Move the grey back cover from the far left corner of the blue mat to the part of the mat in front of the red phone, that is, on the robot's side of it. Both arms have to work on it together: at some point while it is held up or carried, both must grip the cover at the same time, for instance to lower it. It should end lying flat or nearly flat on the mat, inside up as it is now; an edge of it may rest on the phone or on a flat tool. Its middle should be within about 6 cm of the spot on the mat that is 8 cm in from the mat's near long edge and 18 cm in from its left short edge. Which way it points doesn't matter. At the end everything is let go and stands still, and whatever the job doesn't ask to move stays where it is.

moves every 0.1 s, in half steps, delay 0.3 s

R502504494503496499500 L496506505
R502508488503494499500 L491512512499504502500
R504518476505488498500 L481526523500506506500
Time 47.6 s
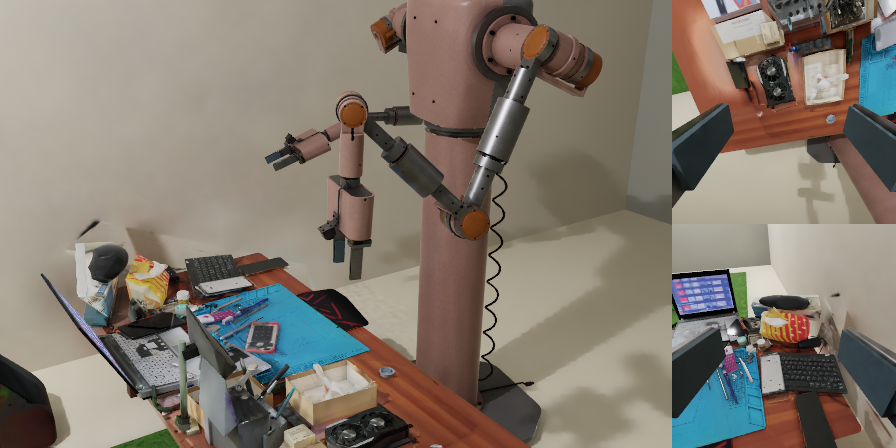C520 R446654790413537469467502594078e584628853 L498650588497600500466499594078e559632603

R508524467508480496500 L471536532501508509500
R511536453513470494500 L461552550500510511500
R514544443518464492500 L451562559500512513500
R516550433520458490500 L442574573501516515500
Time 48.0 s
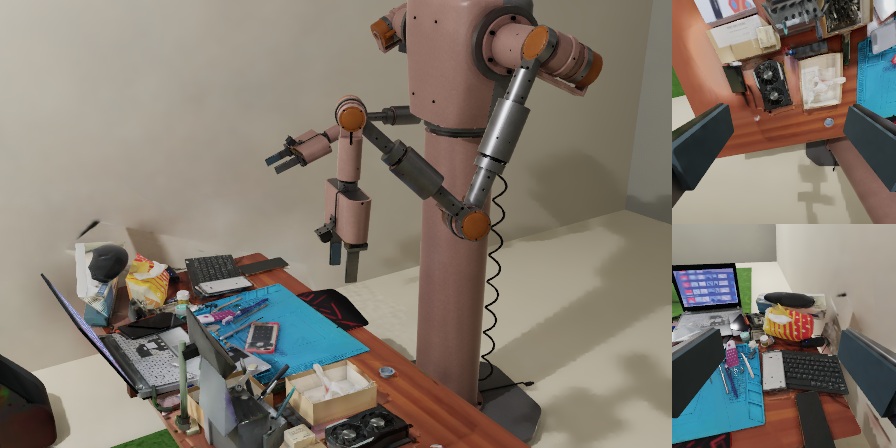C520 R447656787415539464460498592078e580628858 L495653591494600500467498594078e560633605

R518554426522454491500 L437580579500516517500
R517558423522452491500e366500541 L435582585500516517500
R517558423522452491500 L435582587500518517500e520514516
R517558423523452489500 L433582586500518517500e516510508
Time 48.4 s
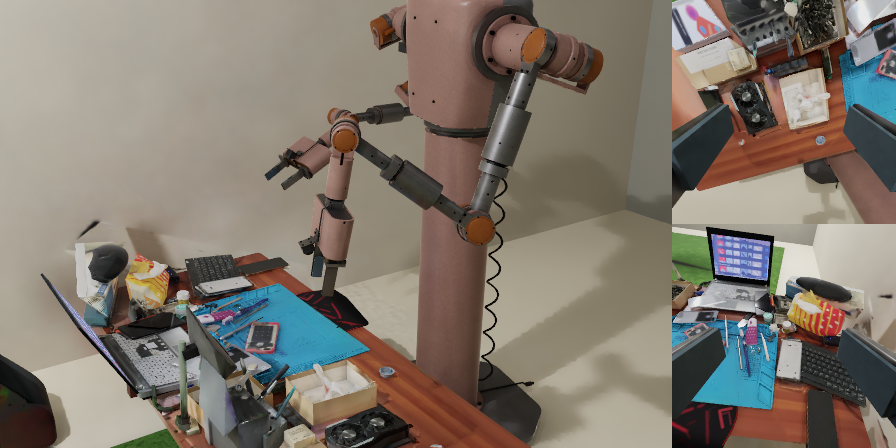C520 R450665775430549449437489577078e561627871 L484666602483599501475495597078e564637610

R517558423523452489500 L436582583501518515500
R515556423522452491500 L435582585500518517500
R516554421522452491500 L433582586500518517500
R516554421523452489500 L435586585500516517500e490498509
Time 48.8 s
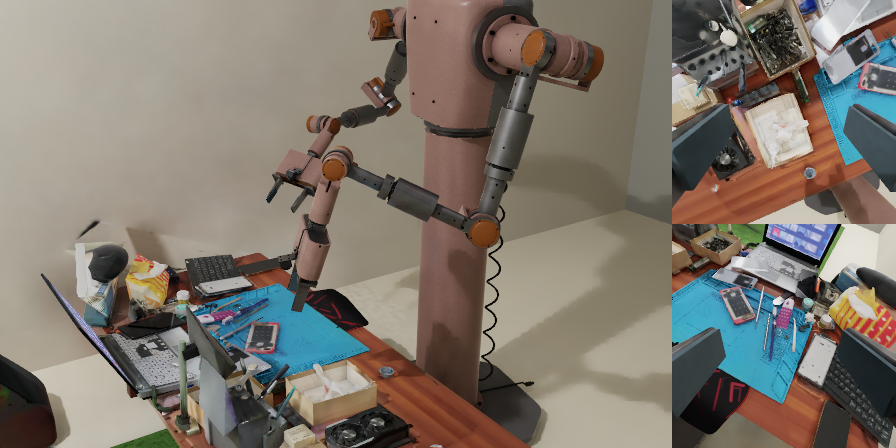C520 R455678760454563438413483547078e535628875 L469682618471596504487492599078e568640615

R517552419523452489500 L435586585500516517500e484494503
R518552419523454489500 L442588579500518517500
R518552419521454489500 L440586576500516517500
R516546425519458490500 L450584569501514515500
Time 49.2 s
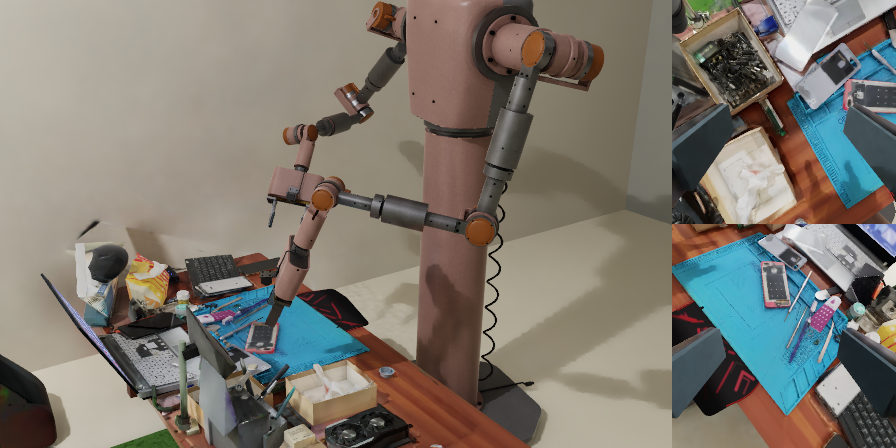C520 R458690746481577439402484511078e513632864 L455699635459591508499491600078e567641620

R514542431518462492500 L457580561500514513500e462482512
R513536441517468493500 L469574544500512511500e464480500
R513530447515472495500 L478568530498512510500
R511522459510478495500 L489558517499508508500
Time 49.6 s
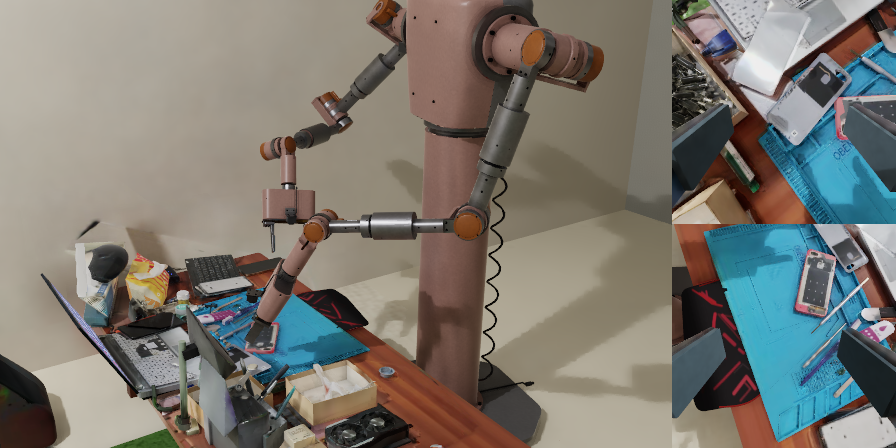C520 R462701733504586449403491477078e496635844 L443716649450585513510490599078e562639625

R508518467508484495500 L498550510499504504500
R506512477506490496500 L502532505e482488496
R504506482503492499500 L502520507e483490488
R504502489e507506481 L501510503
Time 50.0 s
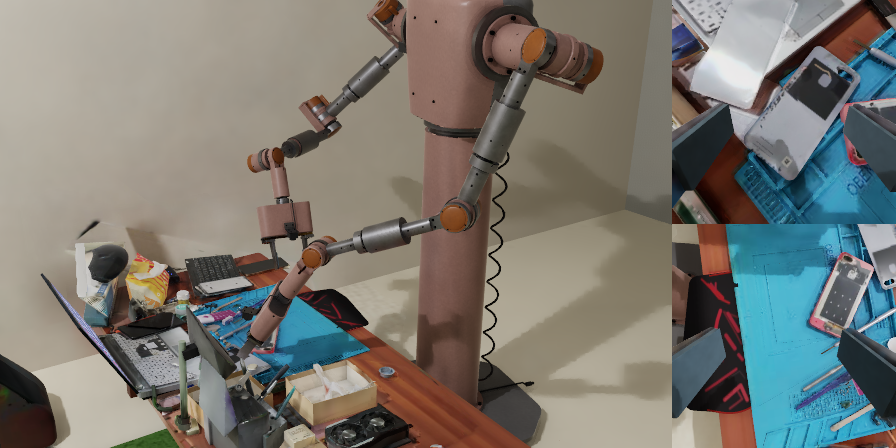C520 R464707724516590460409498459078e488634828 L439729654445582516517492598078e555636626

R502498494e509506488 L501504503
R502498494 L501500504
R501498496 L501500504
R501498496 L502500505
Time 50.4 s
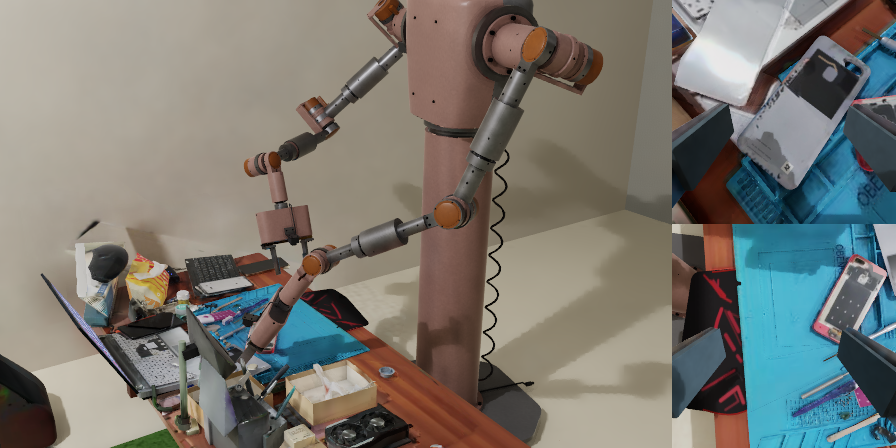C520 R465709722519591463411499454078e487634823 L439732654445582516517492598078e553635626

L502500505
hold
hold
hold
hold
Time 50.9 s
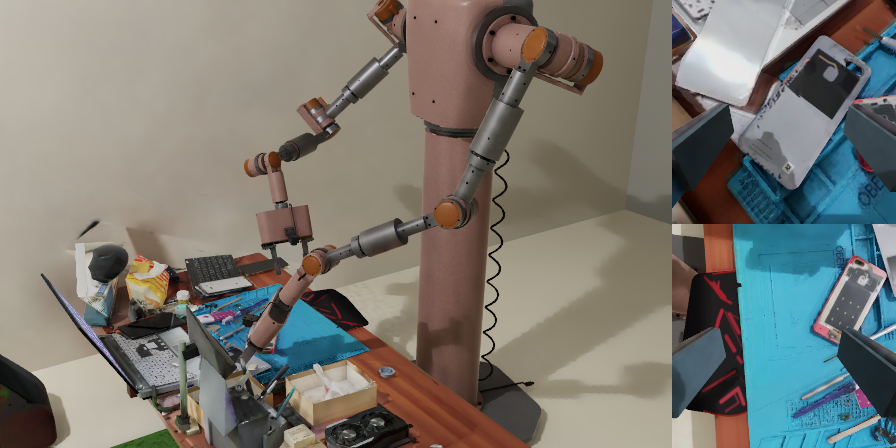C520 R465709722519591463411499454078e487635823 L439732654445582516517492598078e553634626

L498508499
L497514497
L498524493
L496526494
L498522495e470480500
L499516497e475482497
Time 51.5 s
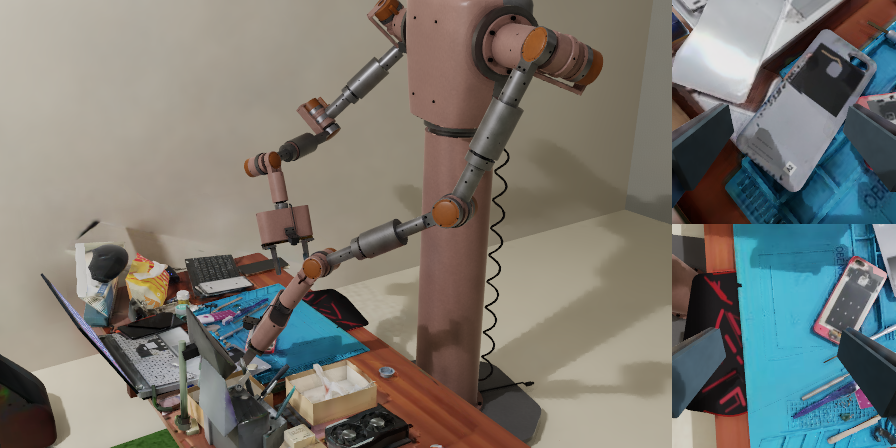C520 R465709721519591463411499454078e487635823 L439735654445582516517492598078e551634626

L498514499
L501516498
L505510504
L507504509
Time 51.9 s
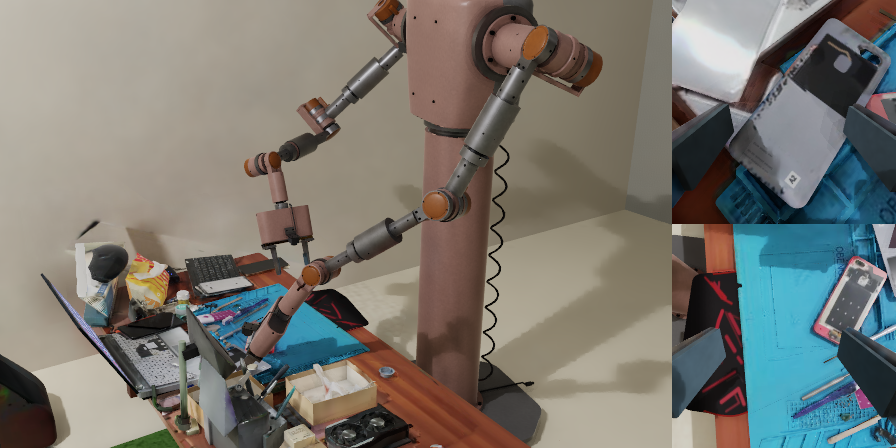C520 R465709721519591463411500454078e487635823 L439739653445582516517492598078e547631627

L506502506
L503502503
hold
hold
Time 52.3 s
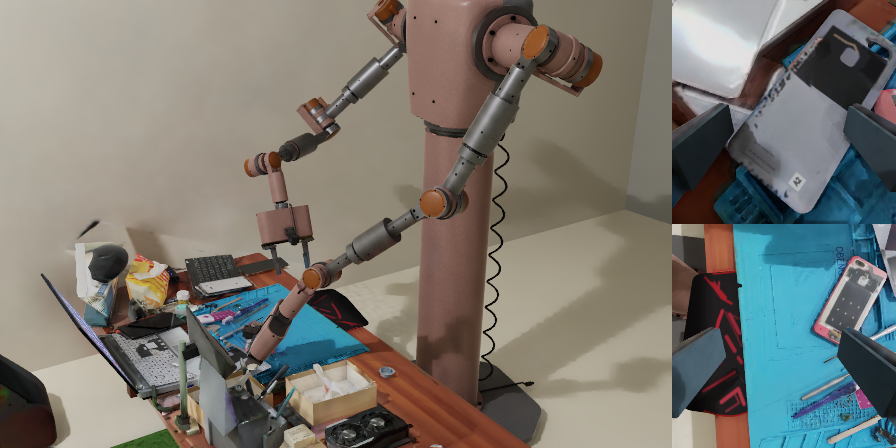C520 R465709721519591463411500454078e487635823 L439740653445582516517493598078e546630628

L506502502500506500500
L509504503501510498500
L519504505501516496500
L526502510499522496500
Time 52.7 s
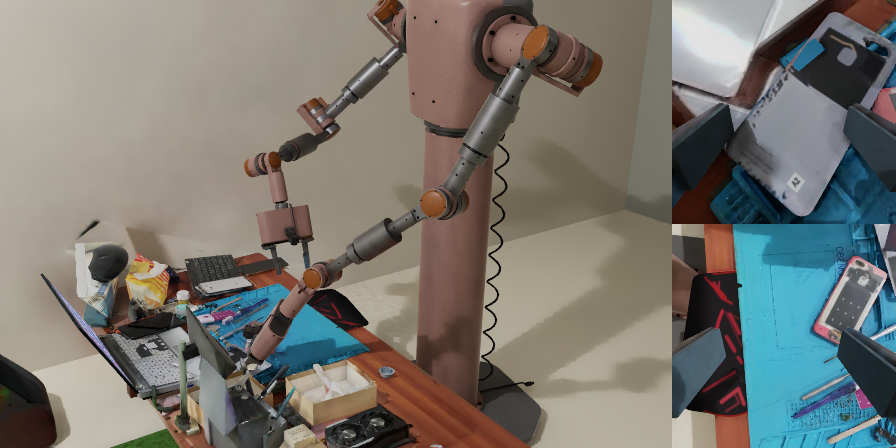C520 R465709721519591463411500454078e487635823 L439740654445582517518493598078e546630628

L531502509498522495500
L529500508500522494500
L523500508499518496500
L517500506501512496500e510508502
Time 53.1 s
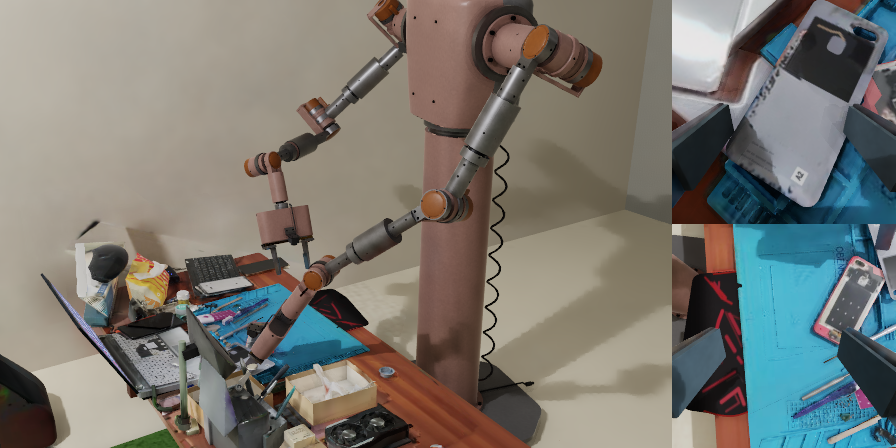C520 R465709721519591463411500454078e487635823 L443740656449583523532493595078e546630623

L509502503501508498500e511510510
L504502501
hold
hold
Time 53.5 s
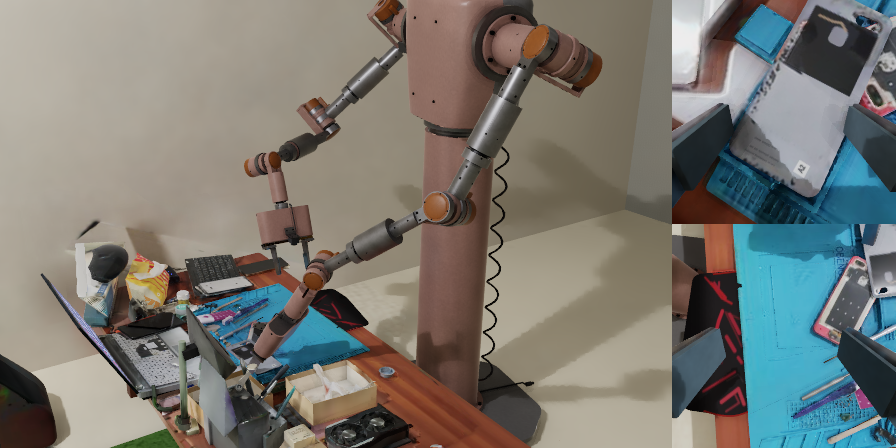C520 R465709721519591463411500454078e487635823 L447740657454584529544493590078e547630620

hold
L506500502503502497500
L508498501506504496500
L514498503506506496500
L521500506505508498500
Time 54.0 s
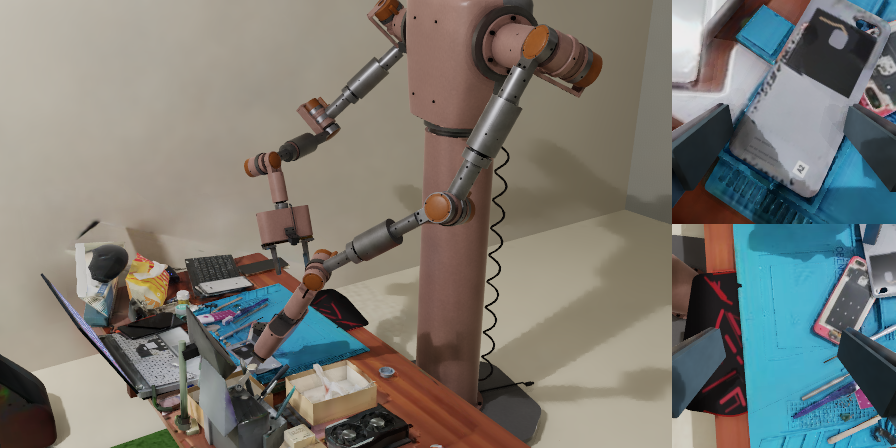C520 R465709721519591463411500454078e487635823 L447740657455584530544492590078e547630620

L524500509503512499500
L523500513501514498500
L519500507501510498500
L513500505500508500500
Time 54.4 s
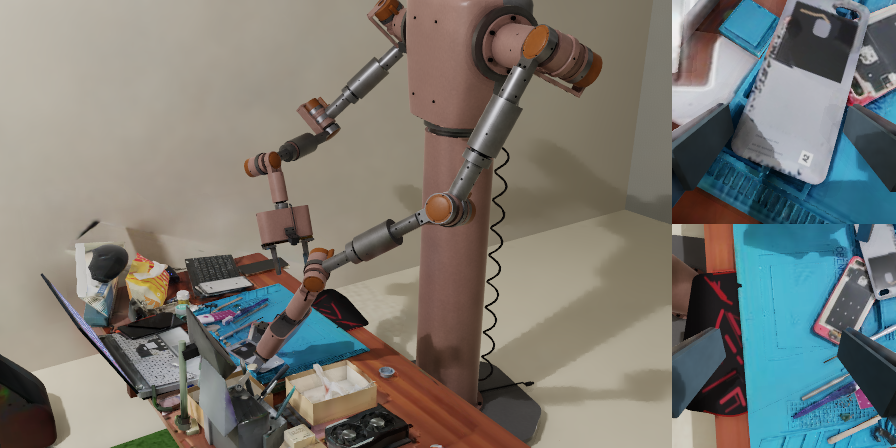C520 R465709721519591463411500454078e487635823 L450740658458584535549488587078e548630618

L506500502
hold
hold
hold
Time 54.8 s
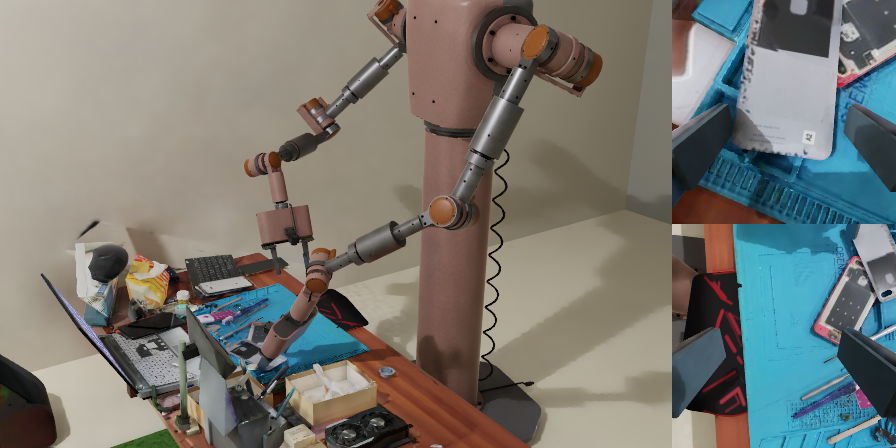C520 R465709721519591463411500454078e487635823 L454740659462584538554488583078e549631616

hold
L497500501496506505500
L496502501491514507500
L494502500490516509500
L492502499490514509500
L496500501494506504500
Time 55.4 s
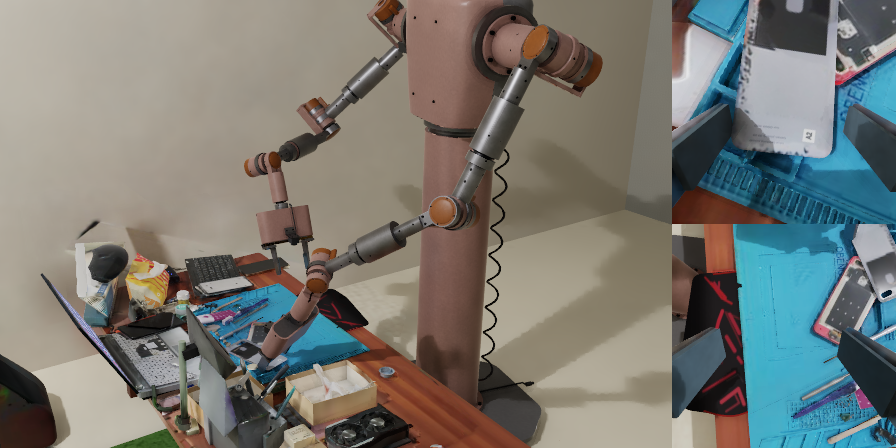C520 R465709721519591463411500454078e487635823 L454741660462584538558490581078e549631616

Le504504508
Le504504508
hold
hold
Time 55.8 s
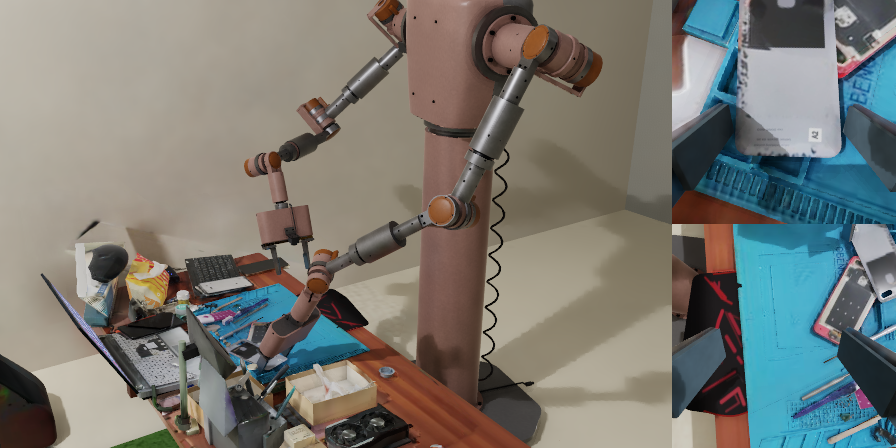C520 R465709721519591463411500454078e487635823 L454741659461585536564497577078e549631617

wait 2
L500500500500500500495
L500500500500500500495
L500500500500502500490
L500500500500500500490
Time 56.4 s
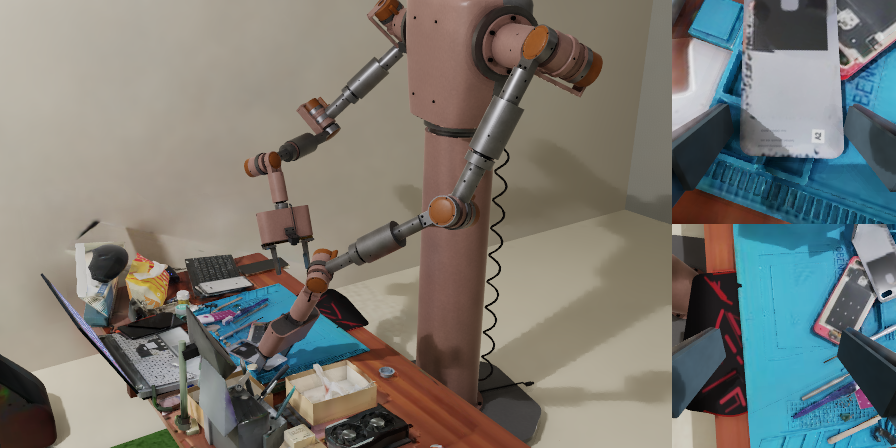C520 R465709721519591463411500454078e487635823 L453741659460585535564498577076e549631617

L498500499502500501490
L500500500500502500495
L501500498501498498495
L500492500500500500495
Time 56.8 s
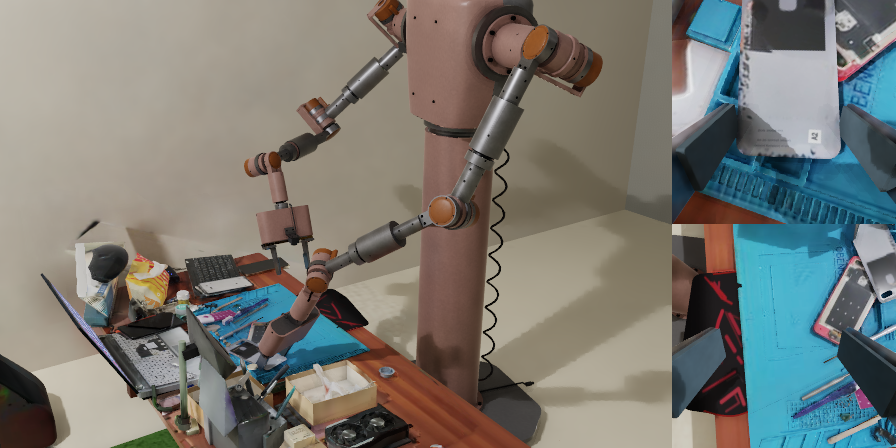C520 R465709721519591463411500454078e487635823 L453741660461585536565498576070e549631618

L502486501500502500505
L510470512499506502500
L519458524499508502500
R501504496 L534462542497518501500e540524489
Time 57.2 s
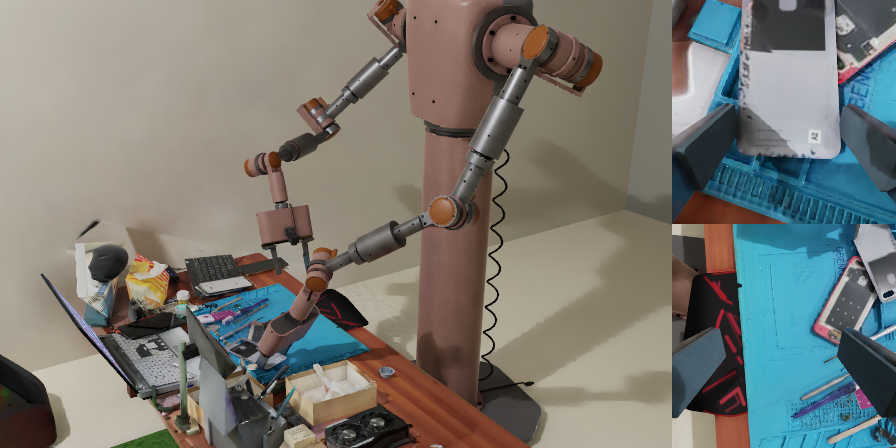C520 R465709721519591463411500454078e487635823 L453740660461584536564497577070e550631617

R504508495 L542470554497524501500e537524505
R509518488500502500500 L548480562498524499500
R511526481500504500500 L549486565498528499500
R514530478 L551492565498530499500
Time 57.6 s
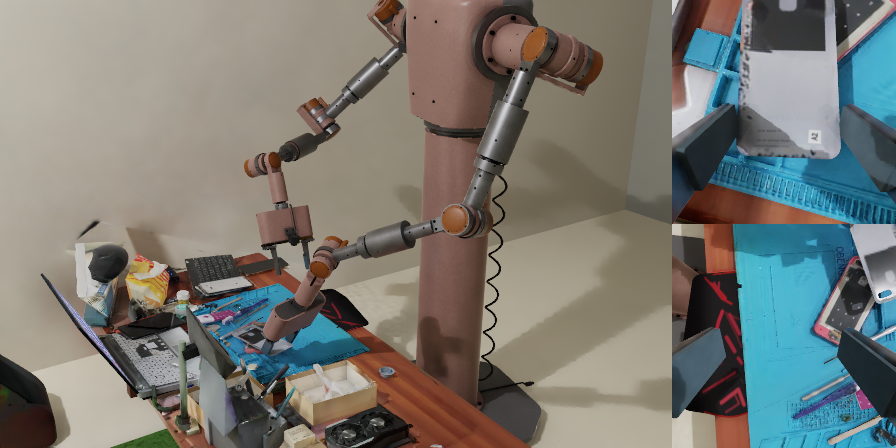C520 R465709721519591463411500454078e488635822 L458733665464585538571499571070e556634613

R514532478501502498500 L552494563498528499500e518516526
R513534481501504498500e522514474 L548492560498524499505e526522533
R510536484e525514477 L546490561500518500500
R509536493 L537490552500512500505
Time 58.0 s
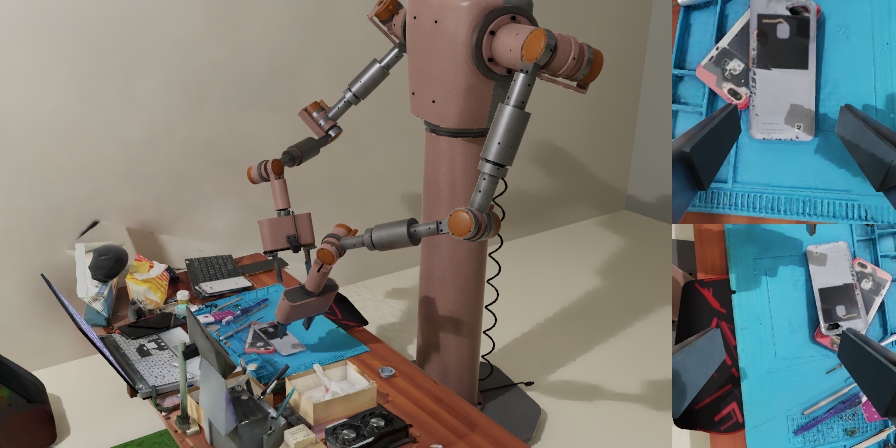C520 R467714717518591462410500456078e490636819 L468730678472586543583500555066e559637614

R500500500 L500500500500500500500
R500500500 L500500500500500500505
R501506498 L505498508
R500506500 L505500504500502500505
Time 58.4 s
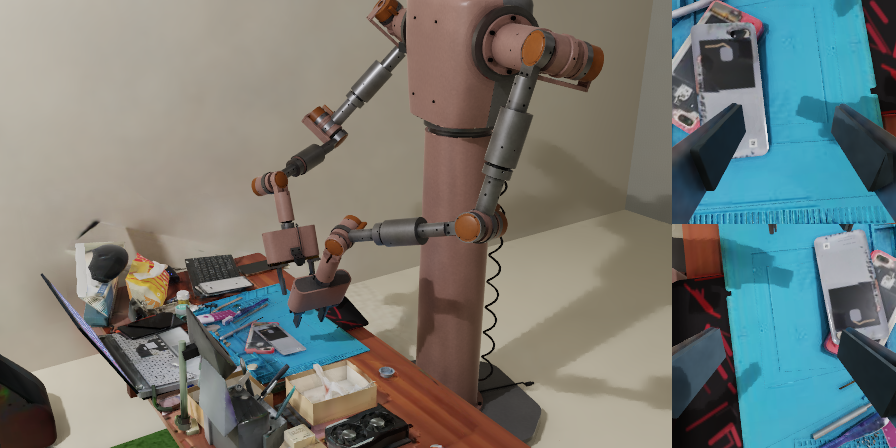C520 R469721715518591462410500457078e493638815 L475729688476586545589500546061e563640618

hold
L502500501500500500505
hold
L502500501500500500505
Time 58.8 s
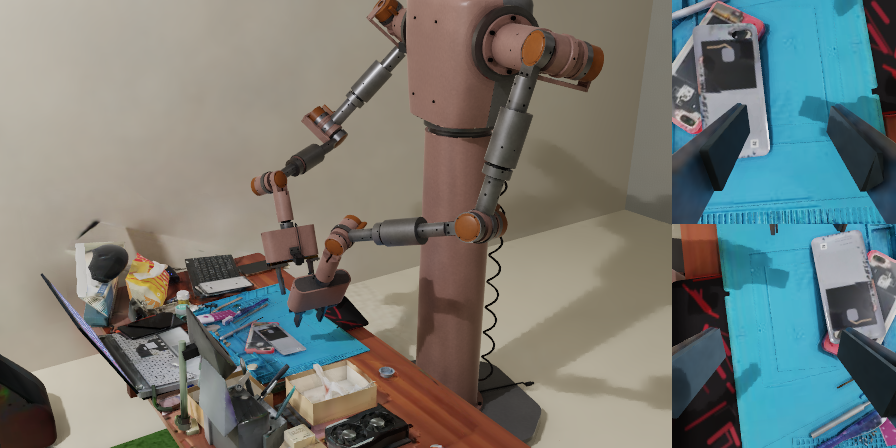C520 R469720715518591462410500457078e493638815 L475729688476586545589501546054e563640618

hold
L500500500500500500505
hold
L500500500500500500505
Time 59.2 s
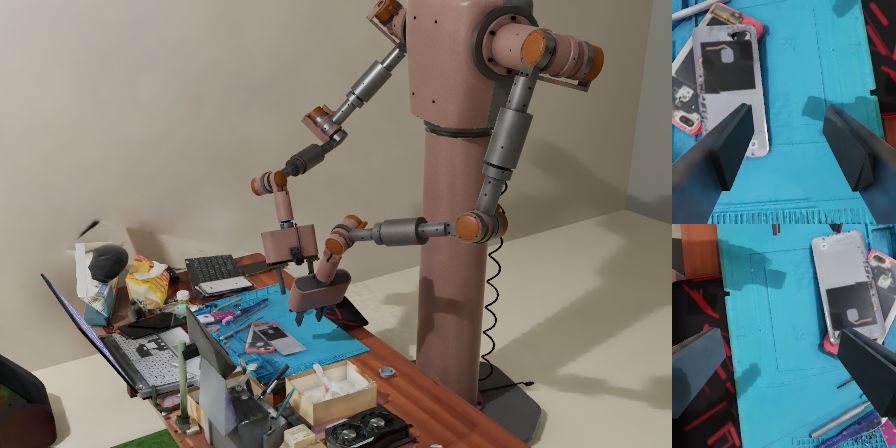C520 R469720715518591462410500457078e493638815 L475728688476586545589501546048e563640619

hold
L500500500500500500505
hold
L500500500500500500505
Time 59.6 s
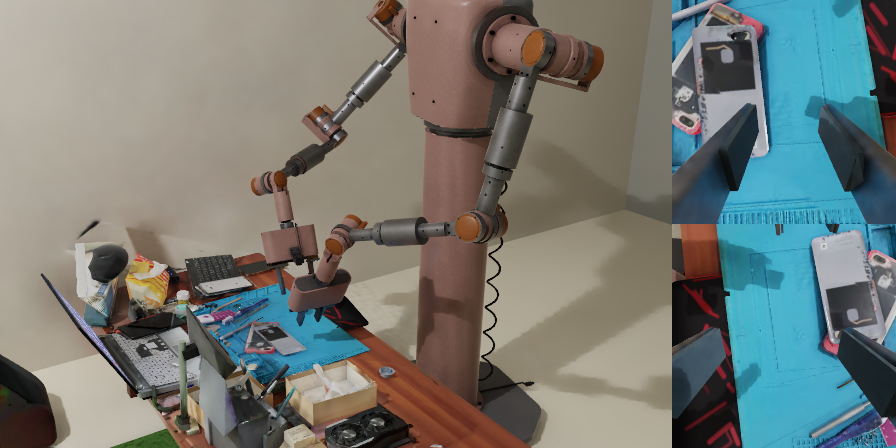C520 R469720715518591462410500457078e493638815 L475728688476586545589501546042e563640619

hold
L500500500500500500505
hold
L500500500500500500505
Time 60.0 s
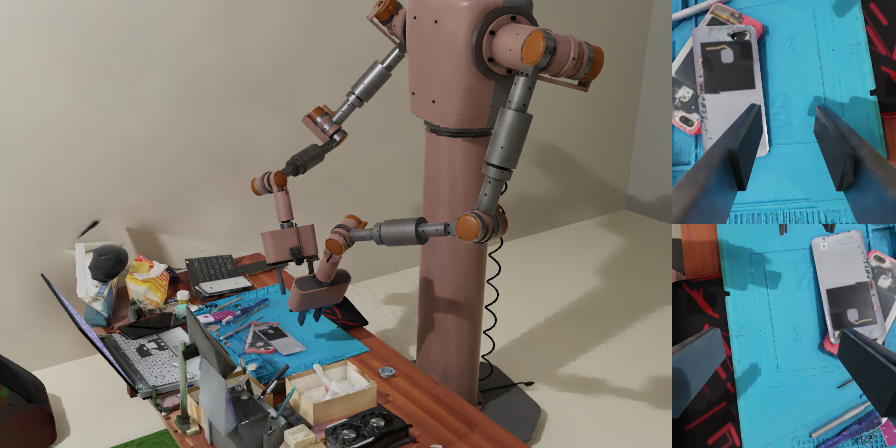C520 R469720715518591462410500457078e493638815 L475728688476586545589501546036e563640619

hold
L500500500500500500505
hold
L500500500500500500505
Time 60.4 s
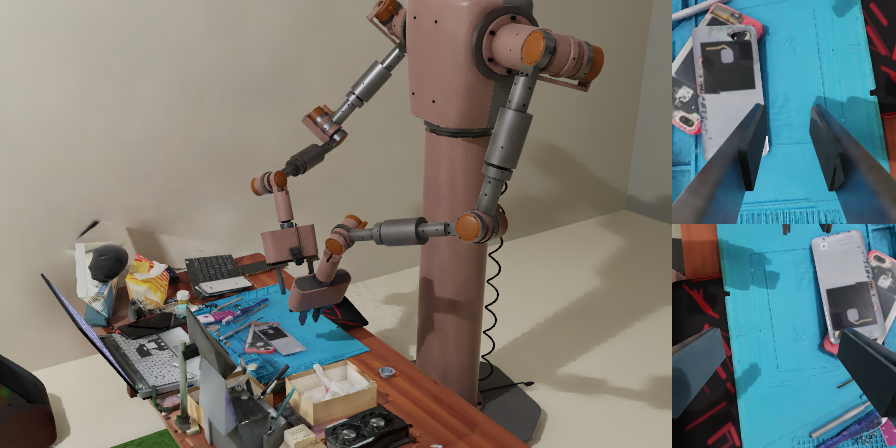C520 R469720715518591462410500457078e493638815 L475728688476586545589501546029e563640619

hold
L500500500500500500505
hold
L500500500500500500505
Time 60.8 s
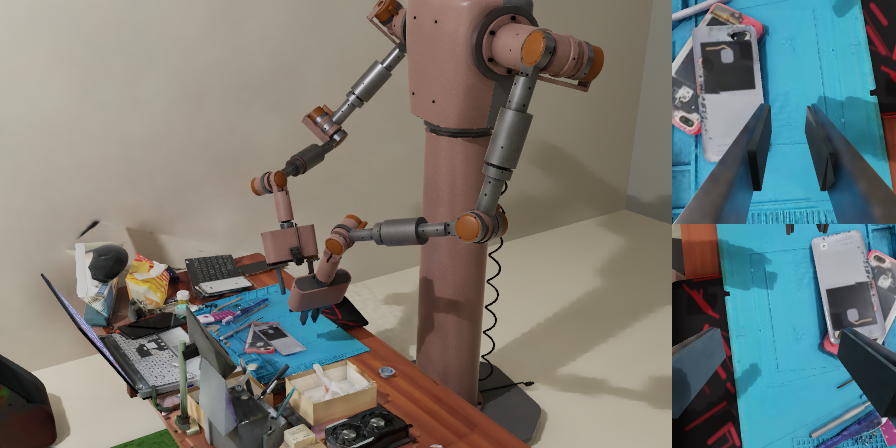C520 R469720715518591462410500457078e493638815 L475728688476586545589501546023e563640619

hold
L500500500500500500505
hold
L500500500500500500505
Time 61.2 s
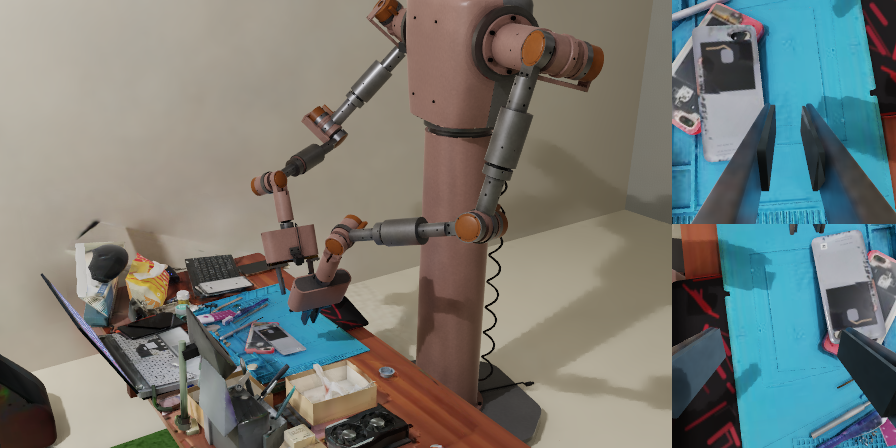C520 R469720715518591462410500457078e493638815 L475728688476586545589501546017e563640619

hold
L500500500500500500505
hold
L500500500500500500505
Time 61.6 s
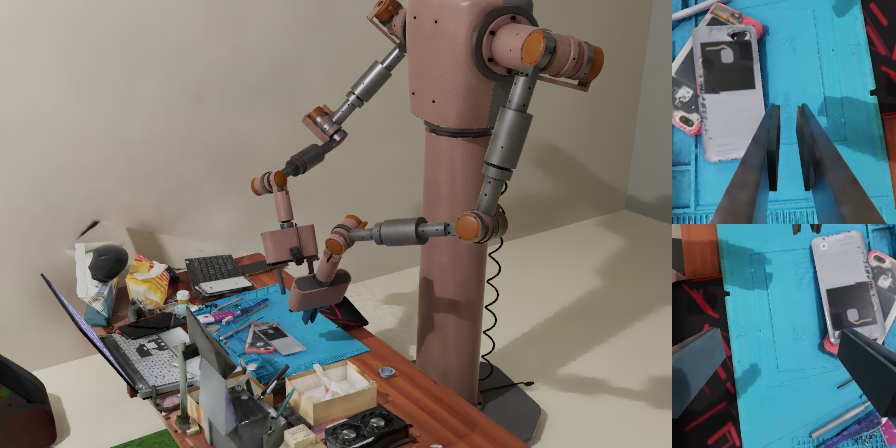C520 R469720715518591462410500457078e493638815 L475728688476586545589501546010e563640619

hold
L500500500500500500505
hold
L500500500500500500505
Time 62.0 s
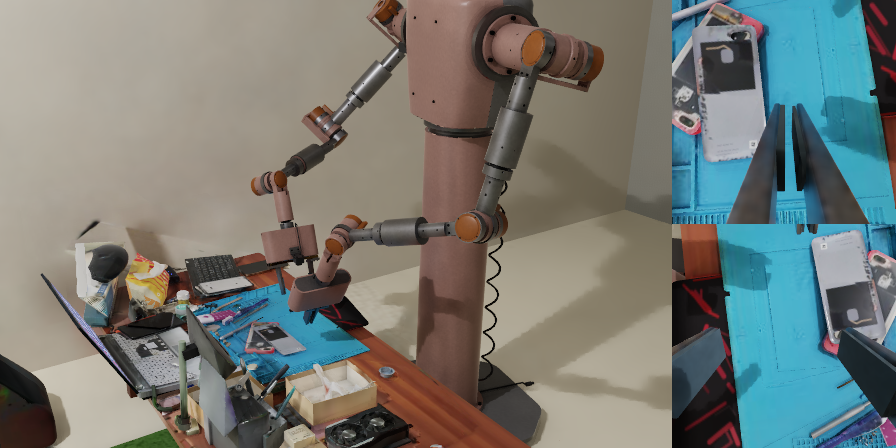C520 R469720715518591462410500457078e493638815 L475728688476586545589501546004e563640619

hold
L500500500500500500505
hold
L494504494500500500540
